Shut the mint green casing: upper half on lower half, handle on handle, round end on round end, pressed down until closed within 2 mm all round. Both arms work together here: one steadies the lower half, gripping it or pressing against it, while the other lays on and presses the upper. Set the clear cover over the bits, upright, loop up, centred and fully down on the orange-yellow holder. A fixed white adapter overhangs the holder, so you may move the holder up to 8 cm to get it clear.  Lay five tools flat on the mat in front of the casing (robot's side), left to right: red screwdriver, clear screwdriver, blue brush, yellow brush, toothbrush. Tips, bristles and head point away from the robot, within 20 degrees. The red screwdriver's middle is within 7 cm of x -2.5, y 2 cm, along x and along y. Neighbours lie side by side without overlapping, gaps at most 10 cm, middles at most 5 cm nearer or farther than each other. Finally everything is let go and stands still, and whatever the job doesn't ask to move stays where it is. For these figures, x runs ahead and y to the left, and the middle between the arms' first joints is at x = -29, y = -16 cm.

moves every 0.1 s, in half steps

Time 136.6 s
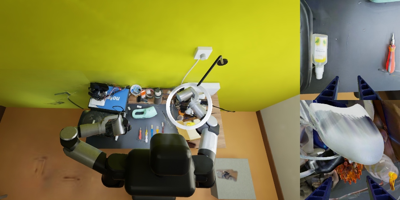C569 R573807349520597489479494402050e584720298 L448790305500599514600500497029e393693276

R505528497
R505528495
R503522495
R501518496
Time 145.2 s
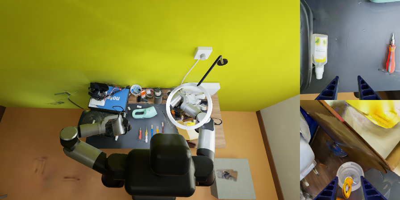C569 R570810334540588476448500415033e578718301 L448790305500599514600500497029e393693276

R500502498500500500467e499492504
R500502498500500500468
R502502502500500500468
R502502502500500500468
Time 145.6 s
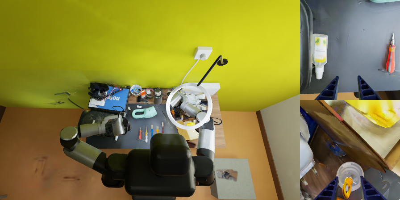C569 R570810333540588475448500415033e577717301 L448790305500599514600500497029e393693276

R502502500
R502500500
hold
hold
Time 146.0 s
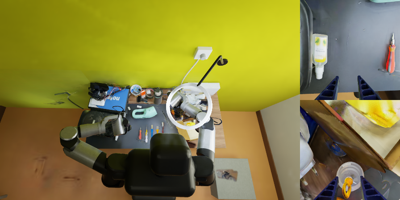C569 R570810333540588476448500415033e578717301 L448790305500599514600500497029e393693276

hold
R482464500500490500490
R461426498500478500490
R445412501500466502490
